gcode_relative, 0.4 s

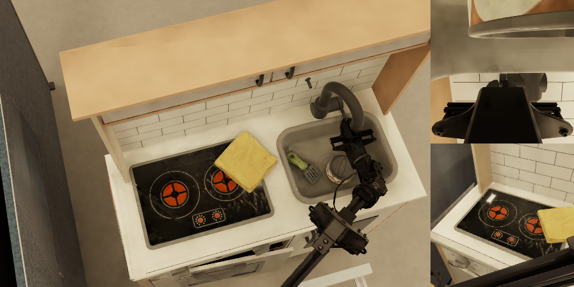R 401 -340 19, 98 3 -19, -3 100 2, 8. Camera -1 47 1123, 36 -8 -93, -21 -98 0

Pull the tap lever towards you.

G91 G1 X9.1 Y1.0 Z9.9 A0.9 B-5.0 C-0.6 S0.0
